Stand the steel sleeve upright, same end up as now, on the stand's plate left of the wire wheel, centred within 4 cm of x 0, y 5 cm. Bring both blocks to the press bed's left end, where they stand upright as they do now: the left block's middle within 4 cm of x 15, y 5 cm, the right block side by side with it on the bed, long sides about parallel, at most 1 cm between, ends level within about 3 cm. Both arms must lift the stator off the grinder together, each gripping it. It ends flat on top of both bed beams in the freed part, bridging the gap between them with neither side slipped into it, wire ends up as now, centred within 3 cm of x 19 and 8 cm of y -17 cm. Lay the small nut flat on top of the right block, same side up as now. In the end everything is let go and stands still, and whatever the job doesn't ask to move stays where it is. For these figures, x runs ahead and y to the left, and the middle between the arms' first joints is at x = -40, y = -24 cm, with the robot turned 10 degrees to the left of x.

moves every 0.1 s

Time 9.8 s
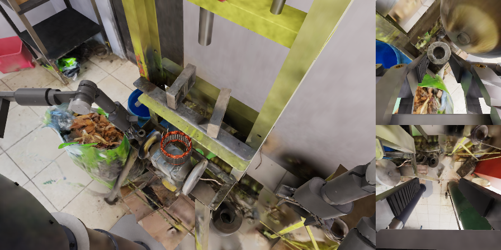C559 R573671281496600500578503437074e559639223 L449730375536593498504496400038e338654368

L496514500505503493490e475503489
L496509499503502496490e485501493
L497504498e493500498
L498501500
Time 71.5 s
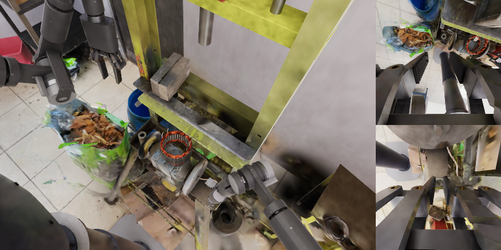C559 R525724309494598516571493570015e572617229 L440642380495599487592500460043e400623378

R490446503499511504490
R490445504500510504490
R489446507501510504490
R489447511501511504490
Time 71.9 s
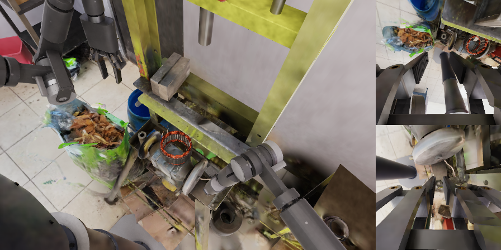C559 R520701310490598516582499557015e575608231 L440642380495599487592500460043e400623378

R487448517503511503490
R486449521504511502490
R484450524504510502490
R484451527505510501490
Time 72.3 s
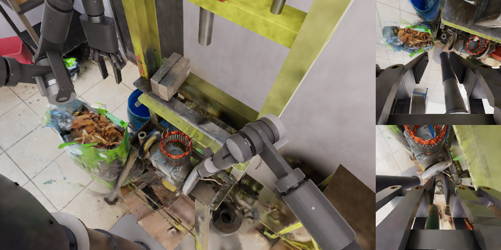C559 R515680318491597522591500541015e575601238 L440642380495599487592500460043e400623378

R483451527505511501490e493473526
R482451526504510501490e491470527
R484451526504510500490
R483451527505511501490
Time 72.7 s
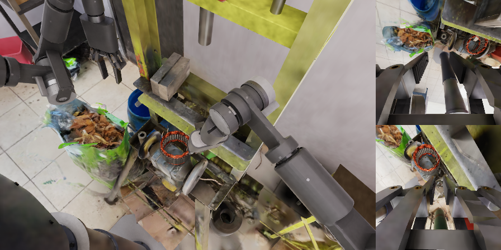C559 R509660329494595529597499523015e571590248 L440642380495599487592500460043e400623378

R483451526505510501490
R483451526504510501490
R484457523504509501490
R485463520504507501490
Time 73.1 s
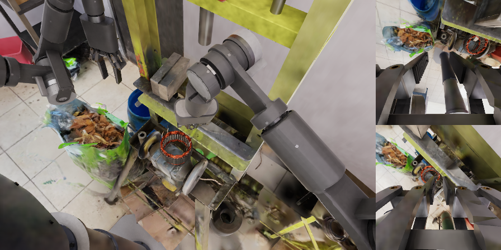C559 R503642339498594535600499508015e565581258 L440642380495599487592500460043e400623378

R492480510502504500490
R497494503e498491502
Re501495499
hold
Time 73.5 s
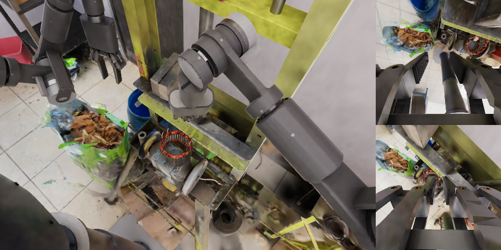C559 R502638341499593537600499506015e563578260 L440642380495599487592500460043e400623378

hold
hold
R498499507e497501503
R493496525502502501490e488502511
R485495545504504502490e475504521
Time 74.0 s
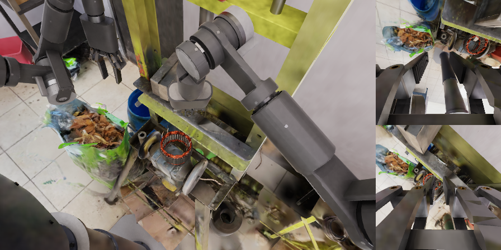C559 R501637349499592539600499503015e559578264 L440642380495599487592500460043e400623378

R479495557505505502490e463505529
R474498562504506501490e454505532
R471502559503506501490e447505532
R470506550502506501490e447505528
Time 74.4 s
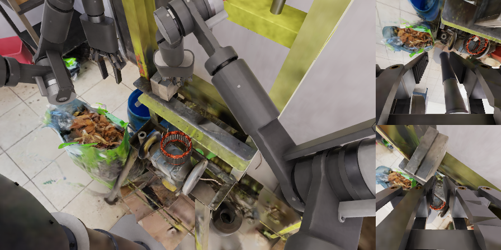C559 R493636375503589545600500493015e542580276 L440642380495599487592500460043e400623378

R473509538500505500490e451503522
R477509526499503499490e459502516
R484506514e474501509
R491503504e491501503
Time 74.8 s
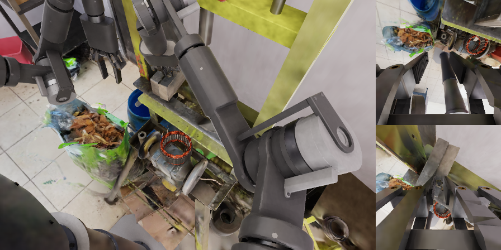C559 R486639385506589544599499489015e528580283 L440642380495599487592500460043e400623378

R497501500
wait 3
R500501500
R500502500
R499502500
R499503500
R499503500
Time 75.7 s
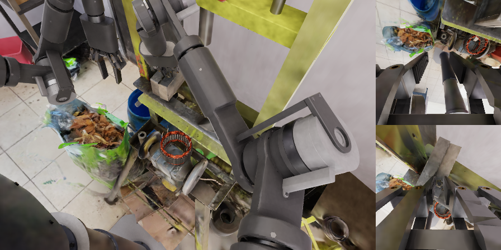C559 R486640385505589544599500489015e527581283 L440642380495599487592500460043e400623378

R500502500
R500502500
R499502500
R499502500
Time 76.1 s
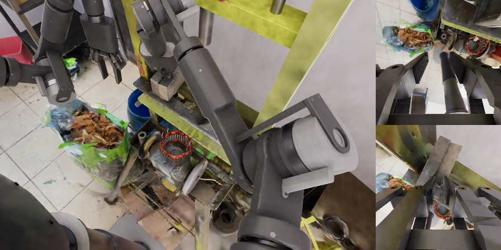C559 R486641385505589544599500489015e527581283 L440642380495599487592500460043e400623378

R500502500
R500503500
R499503500
R500503500
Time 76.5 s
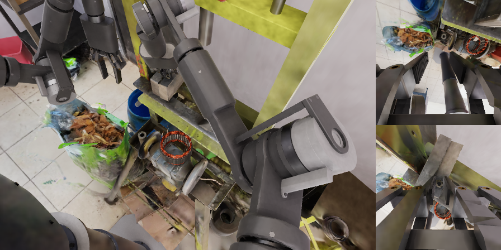C559 R485642385505589544599500489015e527582283 L440642380495599487592500460043e400623378

R500502500
R499502500
R500502500
R500502500e502496500
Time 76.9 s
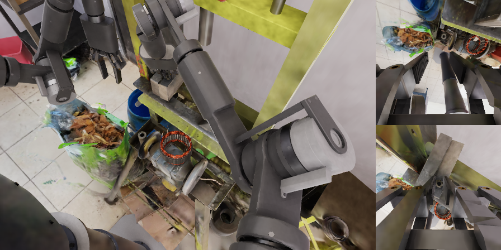C559 R485643385505590544599500489015e527582283 L440642380495599487592500460043e400623378

R500502500e503496500
R502502500
R500502500
R500500500
R500500500
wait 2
R500500500500500500514
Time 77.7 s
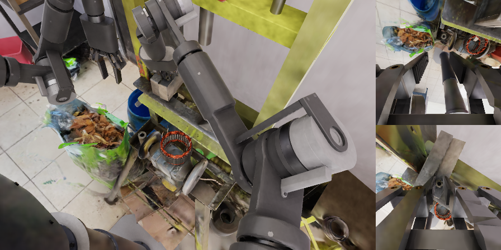C559 R485643385505589544599500489015e528582283 L440642380495599487592500460043e400623378

R500500500500500500512
R500500500500500500510
hold
hold
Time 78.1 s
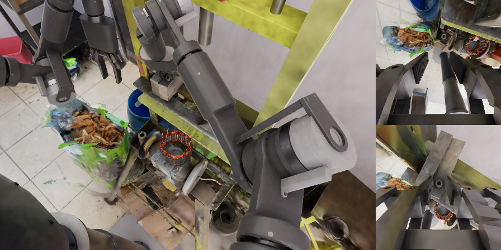C559 R485643385505589544599500489024e528581283 L440642380495599487592500460043e400623378

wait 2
R499488499
R499476497
R500483499
R500494501
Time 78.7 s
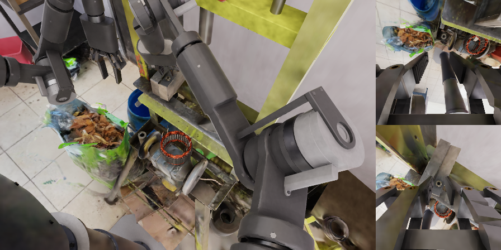C559 R485638385506589544599499489024e528578283 L440642380495599487592500460043e400623378

hold
hold
hold
R502492488498502500519
R503484477497504501519
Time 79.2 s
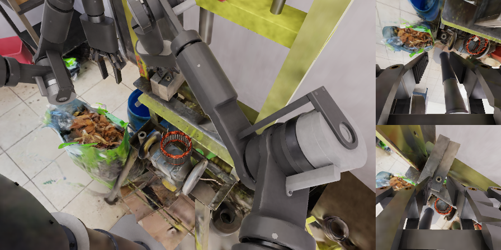C559 R485636381506591542599500487035e528577283 L440642380495599487592500460043e400623378

R505475470496505501513
R507471463495507501500
R507469462495507501500
R507470462495506500500
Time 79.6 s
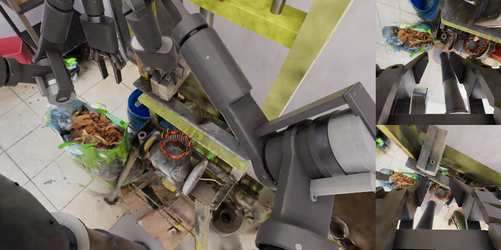C559 R487625364508594533597500477041e533571281 L440642380495599487592500460043e400623378

R506474468496505500500
R504478474497504500500
R503488487498503500500e504487497
R501496498e503492498
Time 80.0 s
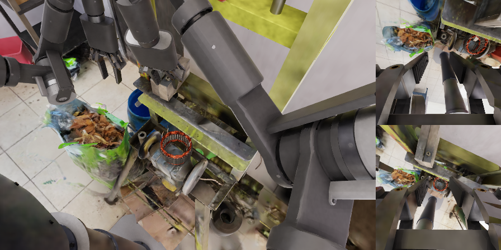C559 R488618355509595529596500472041e535566280 L440642380495599487592500460043e400623378

R502499500
hold
hold
R503508500e505508499
R509530498502501501500e513530496
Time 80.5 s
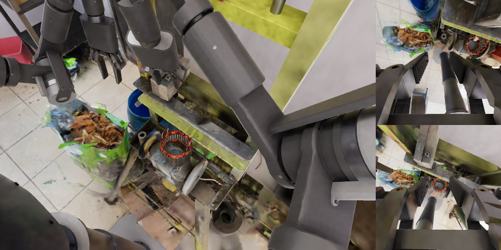C559 R489620355509595530596500471041e537569279 L440642380495599487592500460043e400623378

R514556493503503502500e522555491
R514573485502504503500e523570484
R509575479502504503500e519573479
R504565477502503503500e514565477
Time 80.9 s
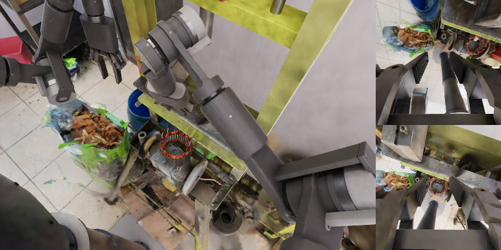C559 R494646350509593535594504466041e544593273 L440642380495599487592500460043e400623378

R499542482501501503500e508543482
R499519490e503518492
R500505497
hold
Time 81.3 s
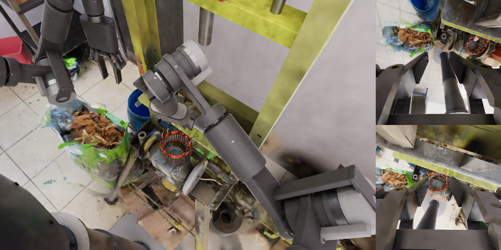C559 R493655346507593535594506465041e546604268 L440642380495599487592500460043e400623378

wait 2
R502508501e499508497
R506528501502502501500e499530487
R510551498504504501500e499554473
R512567491504505501500e495567461
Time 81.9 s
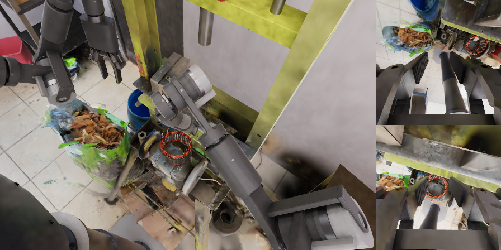C559 R498668348509591540592508462041e545617262 L440642380495599487592500460043e400623378

R511571483503505501500e492568454
R509561479502504500500e490556456
R505541482e492536469
R500519489e496515486
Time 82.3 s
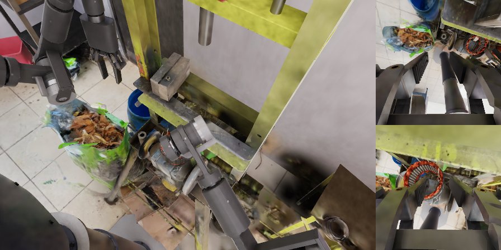C559 R500689341511590542590509458041e542637247 L440642380495599487592500460043e400623378

R499505497
hold
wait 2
R502515506501500499500e498505495
R507544513502500499500e495513488
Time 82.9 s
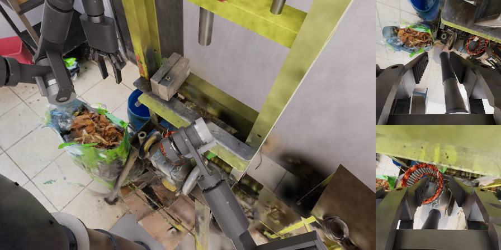C559 R502693345512589545590510458041e541638246 L440642380495599487592500460043e400623378

R507552510e495514486
R504529500e497507493
R501508497
hold
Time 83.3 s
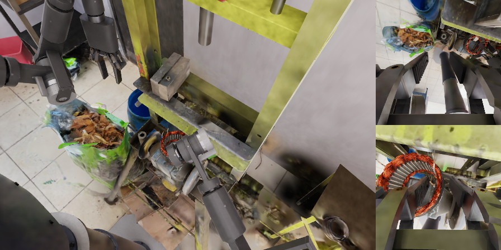C559 R503704346511589544590510458041e540642243 L440642380495599487592500460043e400623378

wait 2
L503505499e500503498
L511518495502498500500e499510493
L521534489504496500500e499519486
L529548484506496499500e498527478
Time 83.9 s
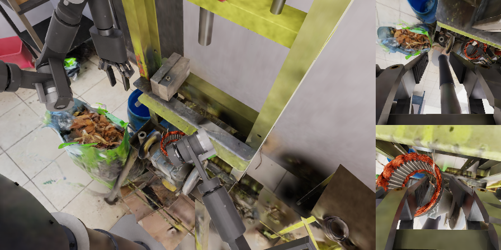C559 R503704345511589544590509458041e540642243 L447652378497600492593500464043e399628374

L534558479507496498500e496533472
L537562474508498496500e495535467
L537560470510500494500e493535463
L536555466510502493500e492533462
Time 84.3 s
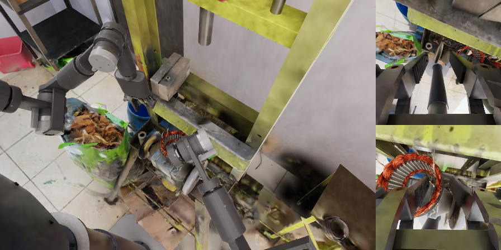C559 R503704345511589544590509458041e540642243 L464676368506600507594497467043e397642361

L534546465509504493500e492529463
L530535466508505492500e493523467
L523524470506505493500e493518474
L512514480503503497500e496510484
